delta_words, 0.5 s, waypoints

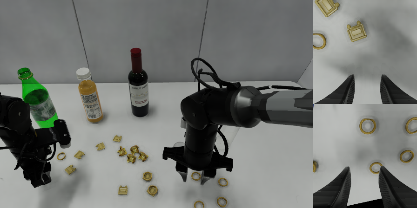R 86 488 265, 2 100 -5, 97 -3 -24, 32. L -279 511 286, -1 100 -2, 48 -1 -88, 30. Camera 561, 0 69 72, 100 0 0

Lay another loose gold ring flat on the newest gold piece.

R right 13 down 35 near 41 tipaway 2 ccw 2 open 1 L right 0 close 1
